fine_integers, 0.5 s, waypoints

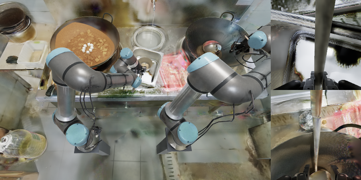R 511 -687 313, 27 10 -96, 16 97 15, 42. L 510 -73 63, 10 -36 -93, 9 93 -36, 15. Camera -169 -5 1086, 46 -1 -89, -2 -100 1
51070,-68684,31277,2671,28614,1868,4186,51044,-7261,6289,993,29705,-5556,1459

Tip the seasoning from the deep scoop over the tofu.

50987,-68593,31858,2684,28598,1770,4205,51000,-7326,6345,1110,29640,-5664,0
